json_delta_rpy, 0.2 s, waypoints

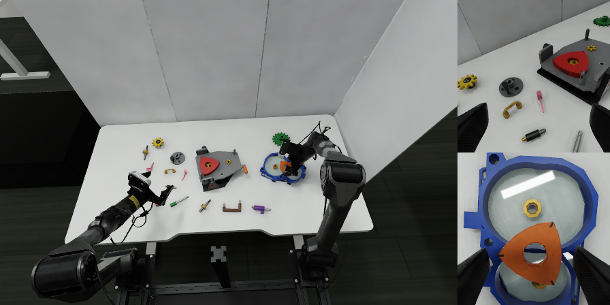R 384 -287 50, 12 32 -94, 92 -39 -2, 79. L 272 223 159, 78 -43 -45, -53 -84 -12, 97. Camera -154 -43 970, 56 1 -83, -2 -100 -2

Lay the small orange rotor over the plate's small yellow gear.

{"right": {"position": {"x": -0.5, "y": 2.3, "z": -11.2}, "rotation": {"roll": -0.5, "pitch": -0.7, "yaw": -0.2}, "grip": 0.78}, "left": {"position": {"x": 0.3, "y": 0.2, "z": -0.1}, "rotation": {"roll": 0.1, "pitch": 0.2, "yaw": -0.4}}}
